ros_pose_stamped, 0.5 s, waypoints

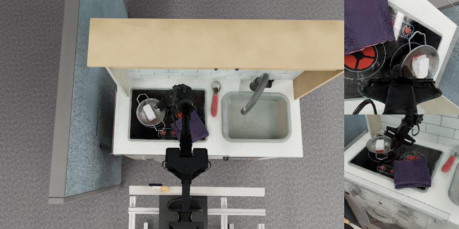R 341 85 98, -17 43 -89, -32 83 46, 6. Camera 127 38 1120, 19 1 -98, 4 -100 -1
pose: {position: {x: 0.3406, y: 0.0848, z: 0.0978}, orientation: {x: 0.178, y: -0.955, z: -0.232, w: 0.047}}
gripper: {position: 0.0060}

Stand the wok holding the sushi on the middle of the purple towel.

pose: {position: {x: 0.3002, y: -0.0273, z: 0.1318}, orientation: {x: 0.180, y: -0.956, z: -0.227, w: 0.041}}
gripper: {position: 0.0000}
